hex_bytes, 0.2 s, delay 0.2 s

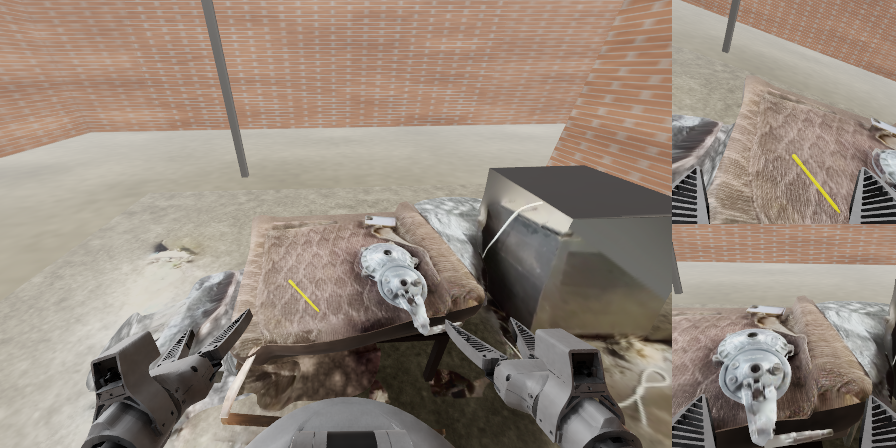R 289 443 306, -1 38 92, 100 -2 2, 119. L -239 435 304, 1 36 93, 94 -32 11, 119. Base. Camera 754, 0 54 84, 100 1 0

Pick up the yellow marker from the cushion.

80080080080080080002080080080080080080002187E800800
